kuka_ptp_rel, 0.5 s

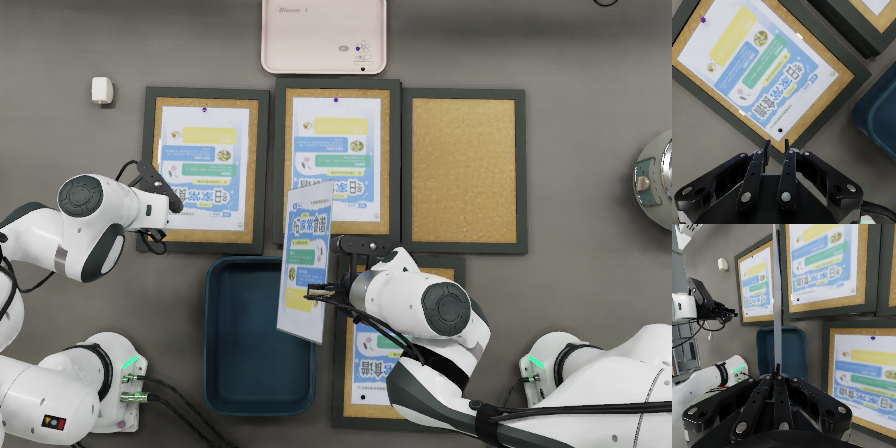R joints 60 -10 11 -141 21 158 58, 176 24 287, 4 48 -88, -6 -87 -48, 2. L joints -16 -10 -5 -165 -1 154 30, 329 400 94, 0 1 -100, -77 -64 -1, 26. Camera 209 -1 1267, 9 0 -100, 0 -100 0

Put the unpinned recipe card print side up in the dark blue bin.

R: PTP_REL {A1 15.78, A2 7.80, A3 -4.08, A4 3.76, A5 -14.34, A6 9.90, A7 20.93}
R: GRIP(0.4)
